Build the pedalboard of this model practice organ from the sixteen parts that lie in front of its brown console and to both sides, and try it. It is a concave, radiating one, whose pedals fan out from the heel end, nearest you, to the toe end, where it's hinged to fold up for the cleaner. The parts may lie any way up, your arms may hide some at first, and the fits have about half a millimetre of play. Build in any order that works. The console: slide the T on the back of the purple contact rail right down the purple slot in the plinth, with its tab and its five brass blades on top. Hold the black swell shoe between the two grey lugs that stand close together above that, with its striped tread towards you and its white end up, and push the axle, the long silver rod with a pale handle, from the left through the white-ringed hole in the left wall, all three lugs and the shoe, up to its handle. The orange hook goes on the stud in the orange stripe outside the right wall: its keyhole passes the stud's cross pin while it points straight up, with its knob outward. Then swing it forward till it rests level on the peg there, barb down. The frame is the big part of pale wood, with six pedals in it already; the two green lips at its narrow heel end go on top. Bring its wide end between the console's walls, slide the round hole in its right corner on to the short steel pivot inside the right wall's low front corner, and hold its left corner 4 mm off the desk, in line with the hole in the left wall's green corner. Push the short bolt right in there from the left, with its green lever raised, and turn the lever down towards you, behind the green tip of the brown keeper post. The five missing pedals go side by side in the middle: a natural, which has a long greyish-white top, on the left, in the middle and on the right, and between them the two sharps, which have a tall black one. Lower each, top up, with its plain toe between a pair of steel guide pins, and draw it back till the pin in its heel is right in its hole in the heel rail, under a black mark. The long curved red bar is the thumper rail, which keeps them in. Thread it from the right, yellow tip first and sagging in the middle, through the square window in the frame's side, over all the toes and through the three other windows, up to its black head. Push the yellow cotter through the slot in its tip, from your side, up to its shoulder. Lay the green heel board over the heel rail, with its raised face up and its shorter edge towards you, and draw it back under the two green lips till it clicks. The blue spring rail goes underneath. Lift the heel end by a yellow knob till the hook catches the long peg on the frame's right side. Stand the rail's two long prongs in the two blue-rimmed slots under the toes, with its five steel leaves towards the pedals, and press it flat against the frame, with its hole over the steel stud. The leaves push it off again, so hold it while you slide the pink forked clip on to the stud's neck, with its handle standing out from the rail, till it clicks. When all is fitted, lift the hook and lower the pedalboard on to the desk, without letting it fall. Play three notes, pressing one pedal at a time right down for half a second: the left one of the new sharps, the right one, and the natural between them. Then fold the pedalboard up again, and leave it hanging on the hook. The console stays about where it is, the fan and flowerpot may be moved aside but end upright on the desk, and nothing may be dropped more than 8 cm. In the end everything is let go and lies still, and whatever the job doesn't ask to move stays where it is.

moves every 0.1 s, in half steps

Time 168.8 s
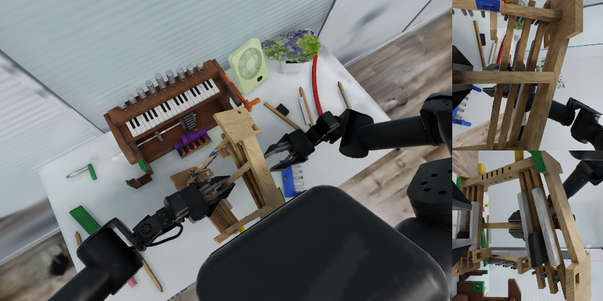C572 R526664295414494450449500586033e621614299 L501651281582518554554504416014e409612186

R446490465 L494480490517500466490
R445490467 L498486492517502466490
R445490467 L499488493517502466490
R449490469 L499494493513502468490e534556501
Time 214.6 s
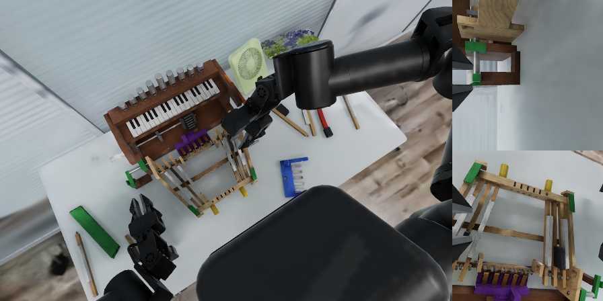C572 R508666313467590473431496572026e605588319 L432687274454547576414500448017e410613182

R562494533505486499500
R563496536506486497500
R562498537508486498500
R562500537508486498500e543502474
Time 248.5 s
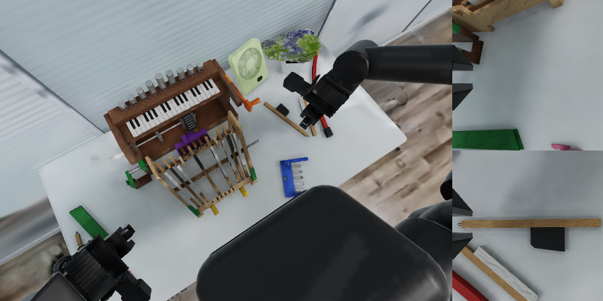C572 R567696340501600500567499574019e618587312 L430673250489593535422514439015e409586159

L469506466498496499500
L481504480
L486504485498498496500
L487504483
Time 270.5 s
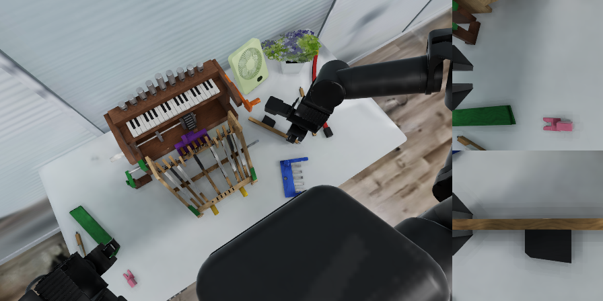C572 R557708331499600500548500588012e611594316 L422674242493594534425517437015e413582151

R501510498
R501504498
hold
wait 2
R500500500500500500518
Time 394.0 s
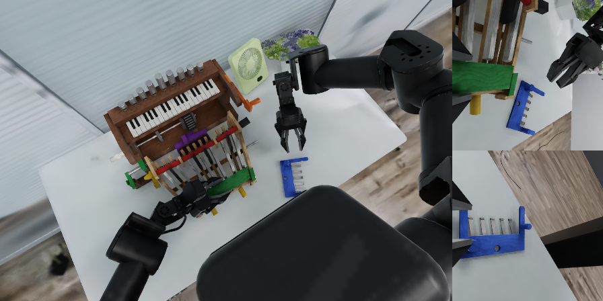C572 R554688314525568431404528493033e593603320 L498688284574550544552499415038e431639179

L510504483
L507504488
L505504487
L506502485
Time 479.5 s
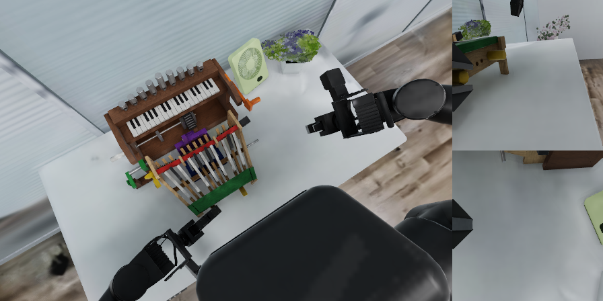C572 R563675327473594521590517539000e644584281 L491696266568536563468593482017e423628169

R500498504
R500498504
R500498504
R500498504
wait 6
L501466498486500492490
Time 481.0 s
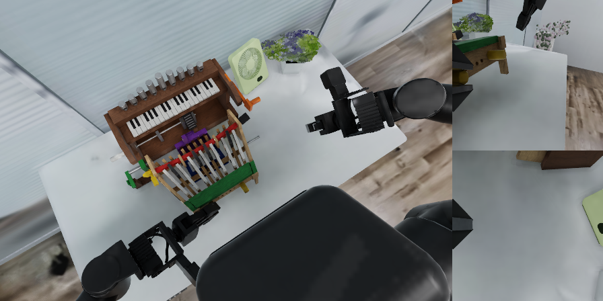C572 R563675327473594521590517539000e644584281 L491679267574540554483589458017e417622171

L487420518470502483490
L484422523470502483490
L481424526471502481490
L477428533471502481490
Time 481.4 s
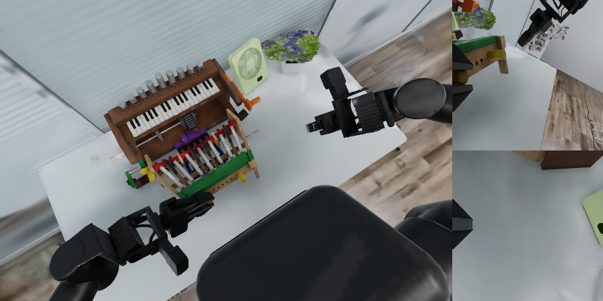C572 R563675327473594521590517539000e644584281 L488663272580540544495578438017e414618175

L476430537471502481490
L475436539472500484490
L476440542472500484490
L474446542475502483490e501510539
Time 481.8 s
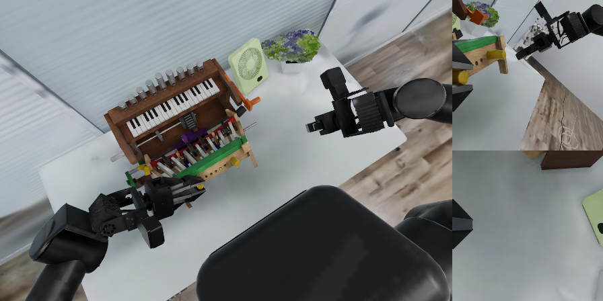C572 R563675327473594521590517539000e644584281 L483649280586538535504563422017e412618182

L473452544477502484490e502512540
L473454547477500484490
L472456549476500486490
L470460552474500485490
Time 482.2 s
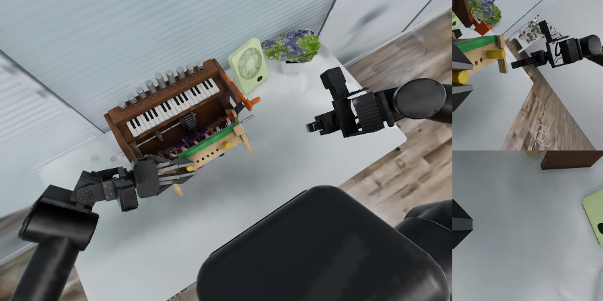C572 R563675327473594521590517539000e644584281 L478641287590534528509548413017e412619190

L468462553475500483490
L475472543482500487490
L482482531488500493490
L484486528490500494490
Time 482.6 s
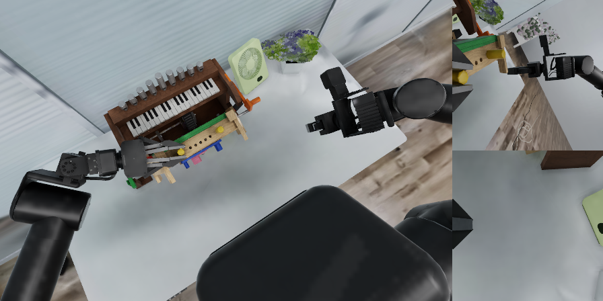C572 R563675327473594521590517539000e644584281 L473635296593529523513533406017e413619199

L482486527489500491490
L482488527489498491490
L482488527490498494490
L481488529488500493490
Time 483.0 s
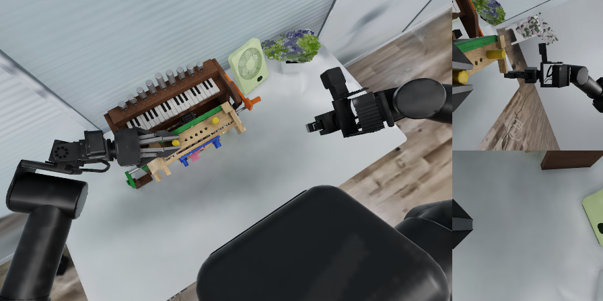C572 R563675327473594521590517539000e644584281 L470633301594526521515524404017e414619204

L481488529488500493490e512506532
L489494519493500496490e510508519
L491496516496500495490
L488496516494500494490
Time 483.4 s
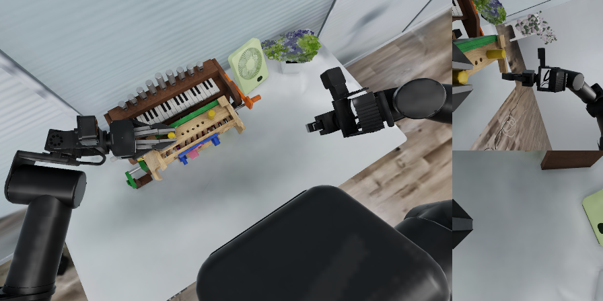C572 R563675327473594521590517539000e644584281 L468632304595524519515519403017e415620208

L487494518493498496490
L490496513
L494498506
L496500502
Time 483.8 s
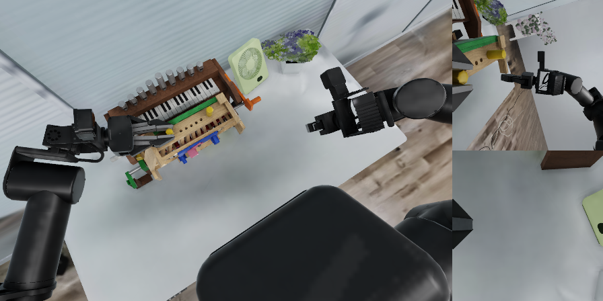C572 R563675327473594521590517539000e644584281 L467631306595523519516515402017e416620210

L499500497
L501502494503500502490
L501502494
L502502492504500500490
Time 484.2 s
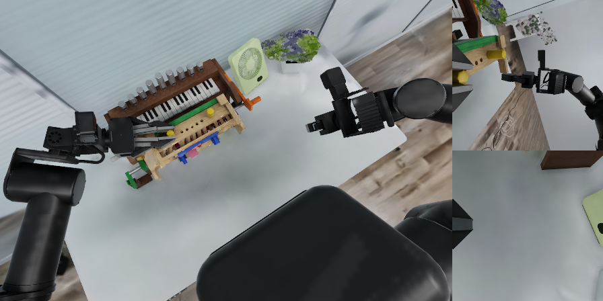C572 R563675327473594521590517539000e644584281 L468632305595524519516517403017e415620209

L503504490506500501490
L502502492
L501502494
L500502496
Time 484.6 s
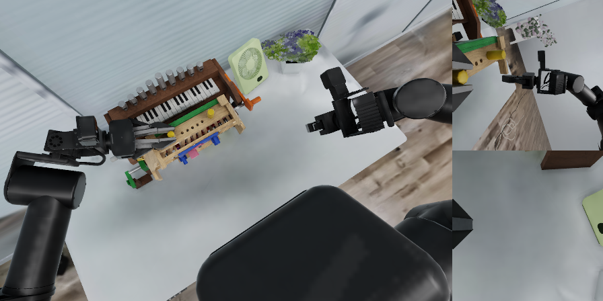C572 R563675327473594521590517539000e644584281 L468632305595524521517519403018e415620208

L500502496
L500502496
L500502496
L500502496
L500502496
L500502496
L500502496
L500502496
L500502496
L500502496
L500502496
L499500497498502499514
L497500501498502499513
L497500501498502499511
L496504502
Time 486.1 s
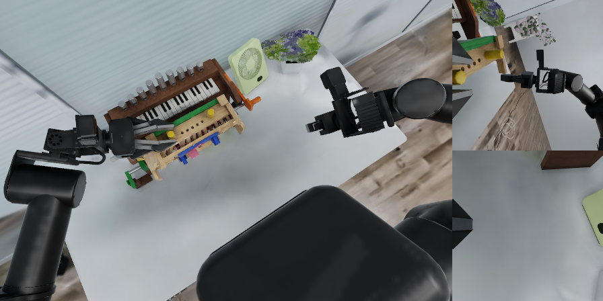C572 R563675327473594521590517539000e644584281 L468631305595524520516519403029e415620208

L496504500
L497504498
L497504498
L497504498
L498504499
L498506499
L498504499
L498504499
L497504501
L497504501
L498504499
L498504499
L480500495
L464496491
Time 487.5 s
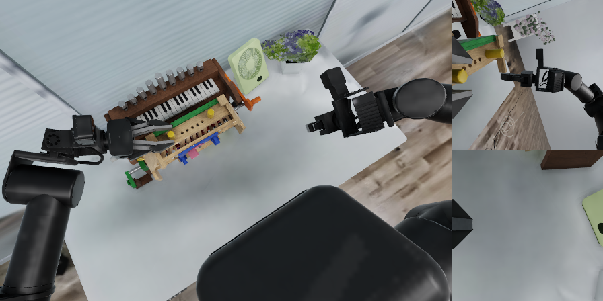C572 R563675327473594521590517539000e644584281 L466631304595524519515519403029e415620208

L457494494
L476498498
L480500498
L480498495
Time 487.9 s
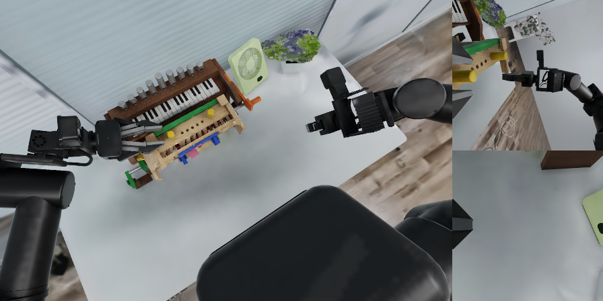C572 R563675327473594521590517539000e644584281 L462630303595524519515519403029e414619208

L477498496
L480500498
L482500499
L483498497
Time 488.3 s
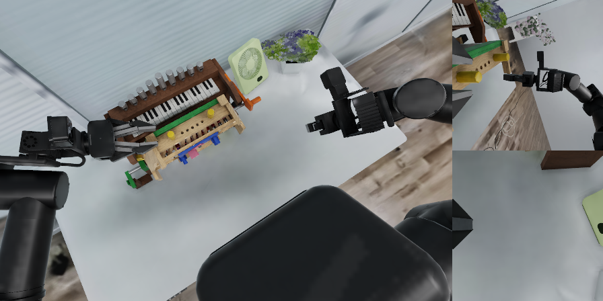C572 R563675327473594521590517539000e644584281 L458629303595524520515519403029e414618207

L483498497
L485500498
L489502499
L494502499
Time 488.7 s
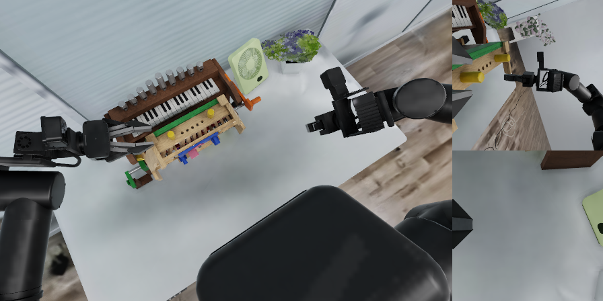C572 R563675327473594521590517539000e644584281 L456628302595524520515519403029e413617207

L496504500
L497504498
L498502499
hold
hold
L498504499
L498504499
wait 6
L480486495
L461470492
L450462495
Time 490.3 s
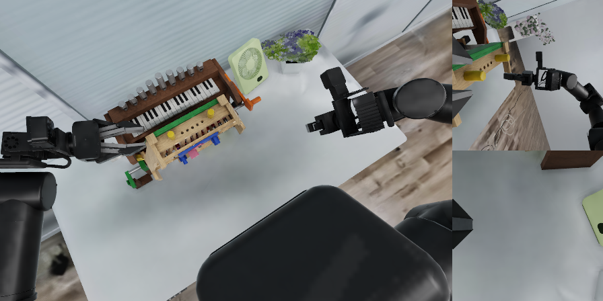C572 R563675327473594521590517539000e644584281 L451625301595523519515518403029e412616206

L450460495
L471476498
L490490501
hold
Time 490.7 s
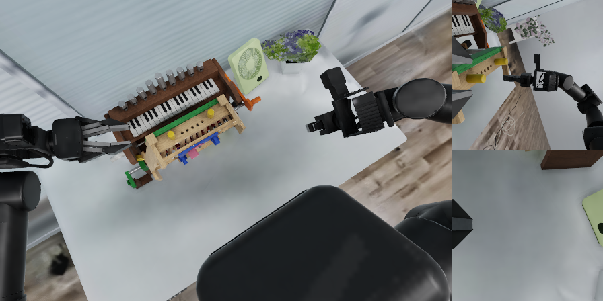C572 R563675327473594521590517539000e644584281 L446621300595524520515519403029e411613206

hold
hold
hold
hold
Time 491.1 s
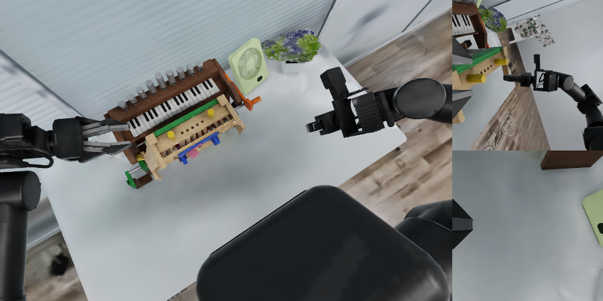C572 R563675327473594521590517539000e644584281 L446621300595524520515519403029e411613206

hold
hold
hold
hold
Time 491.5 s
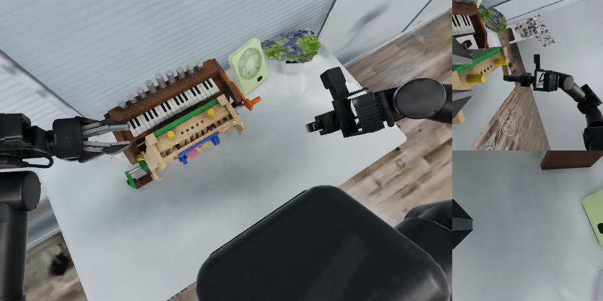C572 R563675327473594521590517539000e644584281 L446621300595524520515519403029e411613206

hold
hold
hold
hold
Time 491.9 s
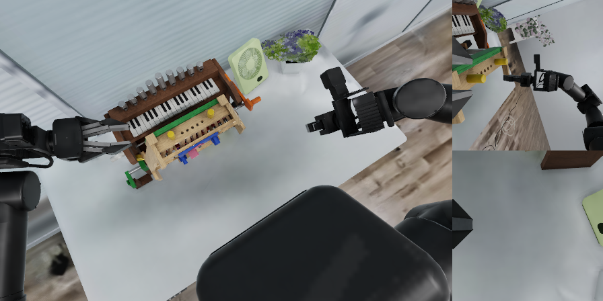C572 R563675327473594521590517539000e644584281 L446621300595524520515519403029e411613206

done
